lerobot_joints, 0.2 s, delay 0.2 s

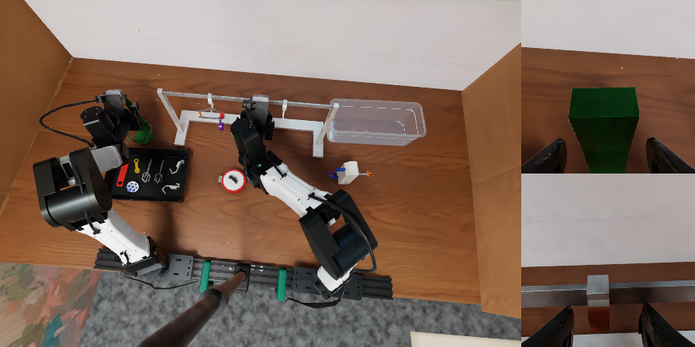R joints 43 105 64 24 40 12, 454 -2 223, 97 -1 -23, -2 -100 -1, 38. L joints 25 110 51 37 17 6, 479 427 134, 93 13 -34, 14 -99 -1, 47. Camera 17 -44 871, 34 2 -94, 10 -100 1
{"right_j1.pos": 42.9, "right_j2.pos": 104.8, "right_j3.pos": 63.7, "right_j4.pos": 23.7, "right_j5.pos": 40.3, "right_j6.pos": 12.5, "right_grip.pos": 41, "left_j1.pos": 25.2, "left_j2.pos": 109.6, "left_j3.pos": 51.1, "left_j4.pos": 36.5, "left_j5.pos": 17.0, "left_j6.pos": 5.8, "left_grip.pos": 50}

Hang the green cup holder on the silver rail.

{"right_j1.pos": 42.8, "right_j2.pos": 104.8, "right_j3.pos": 63.9, "right_j4.pos": 23.3, "right_j5.pos": 38.7, "right_j6.pos": 11.8, "right_grip.pos": 40, "left_j1.pos": 24.7, "left_j2.pos": 109.5, "left_j3.pos": 51.1, "left_j4.pos": 36.1, "left_j5.pos": 15.2, "left_j6.pos": 4.8, "left_grip.pos": 48}
